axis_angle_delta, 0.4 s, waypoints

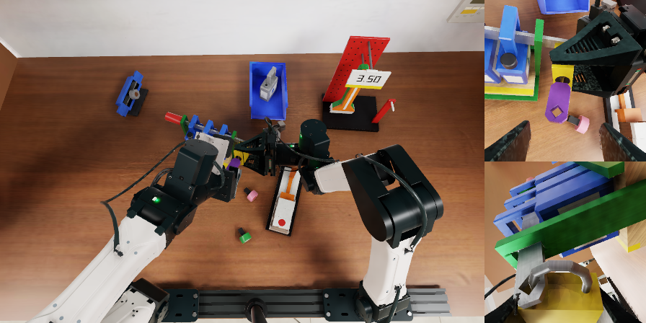R 352 43 109, 7 99 -10, -38 -7 -92, 44. L 288 75 160, 55 -39 -74, -35 -91 22, 53. Camera 56 36 790, 37 1 -93, -1 -100 -1

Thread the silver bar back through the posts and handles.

right position: 0.1 -0.2 0.1; rotation: 0.45 0.14 0.88 0.7; gripper: 3.0
left position: 0.0 0.0 -0.1; rotation: 0.47 0.88 0.00 0.1; gripper: 5.4
